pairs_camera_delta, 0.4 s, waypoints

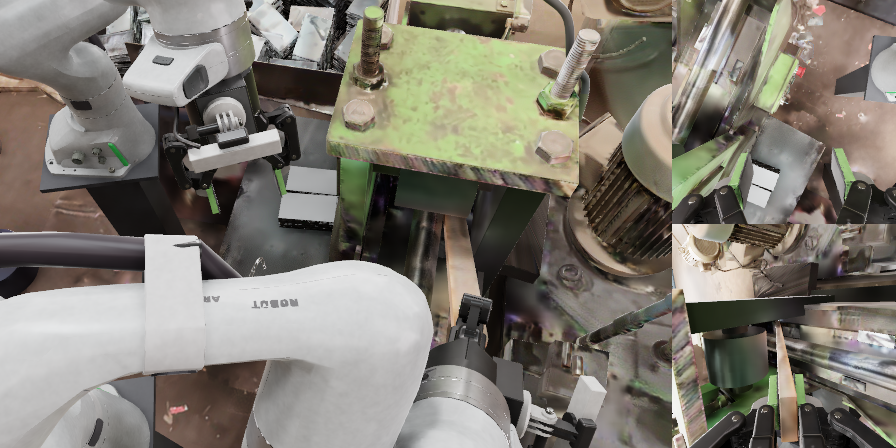R 145 109 612, 29 -26 92, -14 94 31, 15. L -104 -32 666, 11 74 66, -95 27 -15, 74. Camera 974, 0 -49 -87

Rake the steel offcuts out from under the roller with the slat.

R: position x=-11 y=+3 z=-7 rotation rx=-2.5 ry=+0.4 rz=-0.2 grip=-14 | L: position x=+0 y=+0 z=+0 rotation rx=+0.0 ry=+0.0 rz=-0.1 grip=+1
